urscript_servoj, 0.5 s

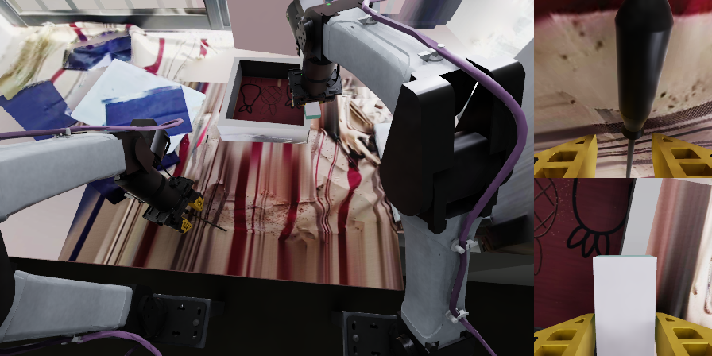R joints 22 132 114 -57 6 12, 476 -52 83, 28 0 -96, 15 -99 5, 33. L joints 4 92 41 -47 16 -65, 201 196 13, -11 -29 -95, 94 -35 -1, 31. Camera 54 -5 571, 41 7 -91, 8 -100 -4
servoj([0.3925, 2.2951, 1.9852, -0.9979, 0.1118, 0.2179]) # right
rq_move(164) # right
servoj([0.0676, 1.6041, 0.7168, -0.8164, 0.2801, -1.1357]) # left
rq_move(170) # left

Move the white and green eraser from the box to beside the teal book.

servoj([0.2534, 2.0671, 1.7197, -0.8729, 0.0239, 0.0514]) # right
rq_move(255) # right
servoj([0.0568, 1.6363, 0.6892, -0.7625, 0.2796, -1.1346]) # left
rq_move(173) # left
